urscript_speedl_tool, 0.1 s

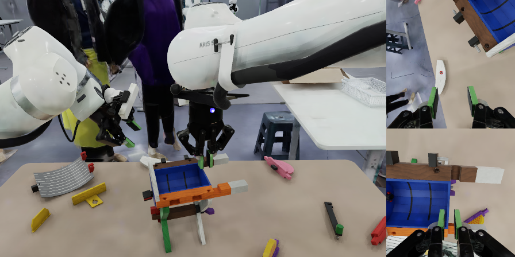R 22 370 578, -2 100 0, 96 2 28, 17. L -165 345 674, 47 81 36, -22 50 -84, 48. Camera 567, -1 44 90, 100 2 0

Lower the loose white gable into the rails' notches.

speedl(in_tool([0.000, 0.000, 0.000, 0.00, 0.00, 0.00]), a=5) # right
rq_move(206) # right
speedl(in_tool([-0.032, -0.037, 0.052, -0.05, -0.09, 0.08]), a=5) # left
rq_move(115) # left
